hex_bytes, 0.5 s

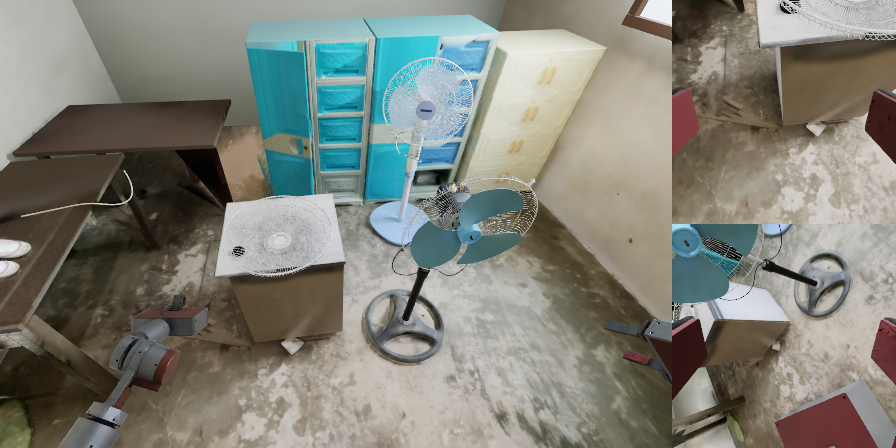R 642 698 326, -30 69 66, 60 68 -43, 84. L -419 815 487, -2 68 74, 100 2 1, 84. Base. Camera 1010, 0 70 71, 100 0 0

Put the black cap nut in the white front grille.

8008008008008008000008008008008008008000009278747EA
